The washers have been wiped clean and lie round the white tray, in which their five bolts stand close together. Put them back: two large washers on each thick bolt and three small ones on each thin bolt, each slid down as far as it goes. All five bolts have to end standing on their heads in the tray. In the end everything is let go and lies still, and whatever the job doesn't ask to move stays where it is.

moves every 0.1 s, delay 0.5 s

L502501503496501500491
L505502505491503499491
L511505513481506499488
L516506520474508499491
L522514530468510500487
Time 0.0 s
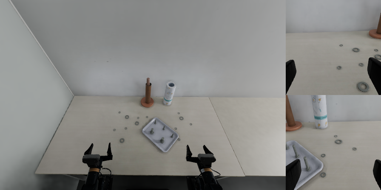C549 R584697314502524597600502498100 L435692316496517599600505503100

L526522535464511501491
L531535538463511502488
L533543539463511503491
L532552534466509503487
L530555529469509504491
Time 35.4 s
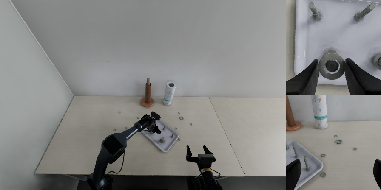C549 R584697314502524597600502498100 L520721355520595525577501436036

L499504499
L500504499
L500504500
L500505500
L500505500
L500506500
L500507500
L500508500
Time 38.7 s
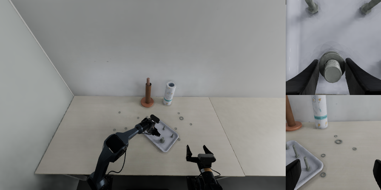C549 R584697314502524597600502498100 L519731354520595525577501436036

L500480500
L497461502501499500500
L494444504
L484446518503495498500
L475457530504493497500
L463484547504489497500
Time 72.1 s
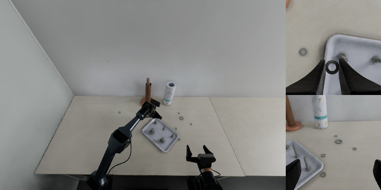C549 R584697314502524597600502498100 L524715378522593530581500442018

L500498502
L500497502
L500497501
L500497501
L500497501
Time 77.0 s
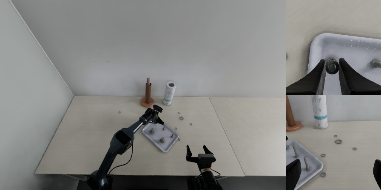C549 R584697314502524597600502498100 L528727376523592532580500440018

L499511499
L500509500
L500508500
L500507500
L500506500
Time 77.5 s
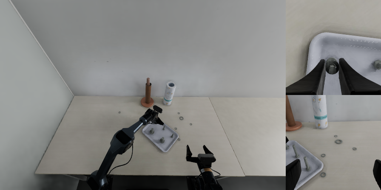C549 R584697314502524597600502498100 L528729376523592532580500440018

L500505500
L500502500
hold
hold
hold
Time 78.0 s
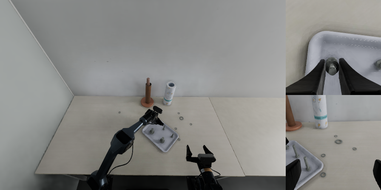C549 R584697314502524597600502498100 L528731376523592531580500440018

L500499500501500500514
L500499501501500500514
L499491500500500500508
L498482500
L491461502500499500500
L485442505501497500500
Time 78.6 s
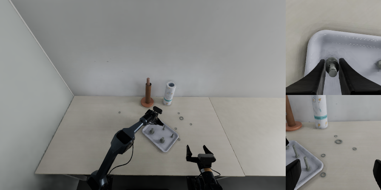C549 R584697314502524597600502498100 L528732376522592531580500440021

L469434514502494499500
L453436523502491499500
L438456532502487499500
L430473536501486499500
L427491537501485499500
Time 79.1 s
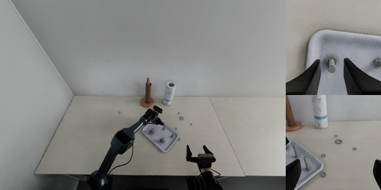C549 R584697314502524597600502498100 L528727375522593530580501440031

L427503535501485499500
L428512531501485499500
L430518529502486499500
L431521526502486498500
L431523523503486498500
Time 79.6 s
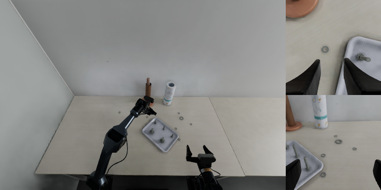C549 R584697314502524597600502498100 L508709387518591536588501452031

L432527519503487498500
L432530515502487499500
L439530510502488499500
L446531506501489499500
L457528503501492499500
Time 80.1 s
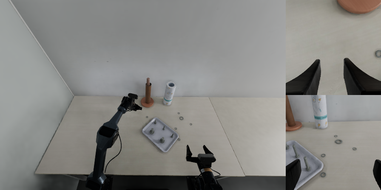C549 R584697314502524597600502498100 L479717400510591540596502471031

L465526501501493499500
L477519500500495499500
L485515499500496499500
L492509499
L496505499
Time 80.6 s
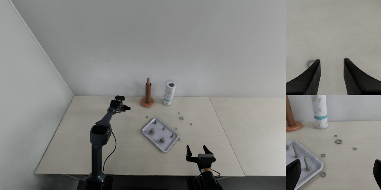C549 R584697314502524597600502498100 L453728405504590544599502488031

L496503499
L496503499
L497503498
L497503498
L497502499
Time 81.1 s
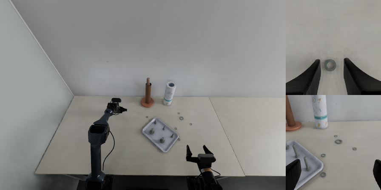C549 R584697314502524597600502498100 L446734405502589545600502493031

L498501499
hold
hold
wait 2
L501505500
L501510501
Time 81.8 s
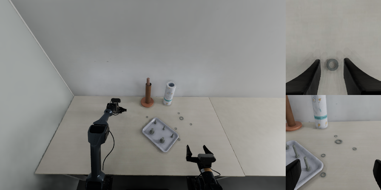C549 R584697314502524597600502498100 L445735405502589545600501494031

L501513501
L501515500
L501511500
L501508500
L501504501
hold
L501501500500501500494
L501501500500501500494
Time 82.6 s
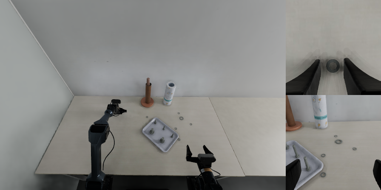C549 R584697314502524597600502498100 L445739405502590544600501494031

hold
hold
hold
hold
L500500500500500500489
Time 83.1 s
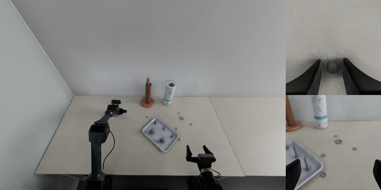C549 R584697314502524597600502498100 L445740405502589545600501494028

L500499500500500500489
L500499500500500500495
L501498499
L507493500500501500500
L513487500500502500500
L530479500500506500500
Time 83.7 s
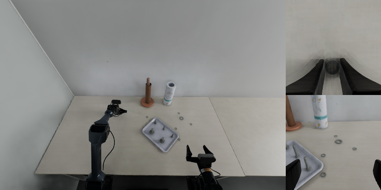C549 R584697314502524597600502498100 L446740405502589545600501493020

L548471501500509500500
L564464500501512500500
L572460499502513500500
L574461494502514500500
L573462491502514500500
L571464486502514500500
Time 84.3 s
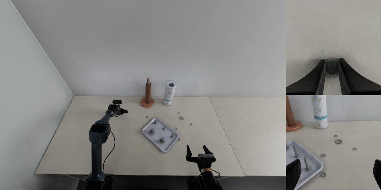C549 R584697314502524597600502498100 L450740404503590543600501490019

L570465483502513500500
L570467478502513500500
L569468475502513500500
L568471470502513500500
L566472468502513500500
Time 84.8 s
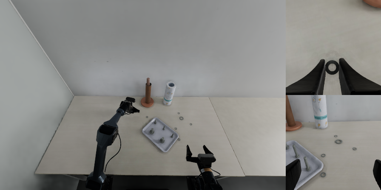C549 R584697314502524597600502498100 L479730402512590541595501470019

L564475464502513500500
L563476462502513500500
L560481459501513500500
L557484458501513500500
L549493460501511500500
